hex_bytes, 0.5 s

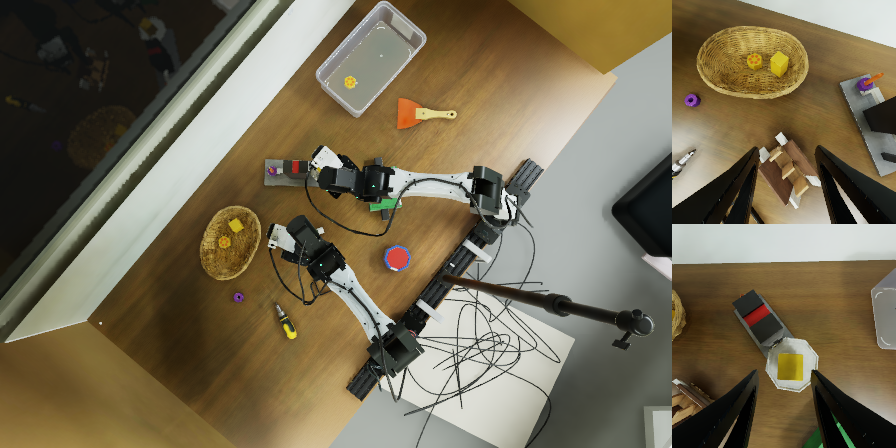R -27 1264 221, -49 80 35, 62 4 78, 49. L -133 1269 30, -55 81 19, 32 0 95, 53. Camera 1424, 0 100 6, 100 0 0

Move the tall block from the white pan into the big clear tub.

8067E78138077F080B7738048008028008008006AE
